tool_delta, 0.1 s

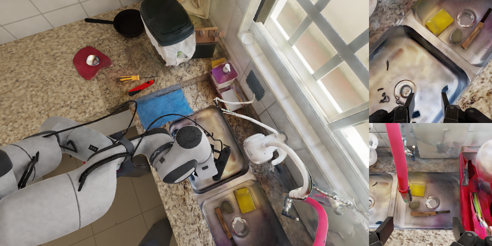R 185 584 -290, 45 87 21, 39 2 -92, 88. L 98 805 64, 25 96 -13, -43 -1 -90, 43. Camera 978, 0 95 30, 100 0 0

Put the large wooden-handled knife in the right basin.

R500500500500500500501 L482537446507510486528
